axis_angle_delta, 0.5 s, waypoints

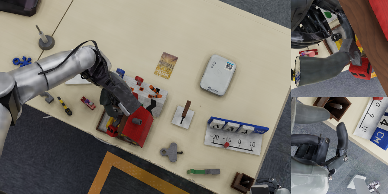R 343 -248 109, 9 76 -65, 98 4 18, 14, tips -39 152 33, -10 164 83, -19 121 31, -40 123 35, -59 115 34. L 341 191 106, -84 -22 -50, -54 44 72, 20, tips 45 -120 84, 40 -148 118, 16 -111 61, -1 -116 67, -23 -112 66. Camera 140 -5 1228, 25 13 -96, 47 -88 0

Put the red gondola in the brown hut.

right position: 0.0 0.0 0.0; gripper: 1.5; thumb: 0.1 0.0 0.0; index: 0.0 -0.1 0.0
left position: 0.9 -0.7 -0.8; rotation: 0.35 0.61 -0.71 0.5; gripper: 0.1; thumb: 0.0 0.0 0.0; index: 0.0 0.0 0.0
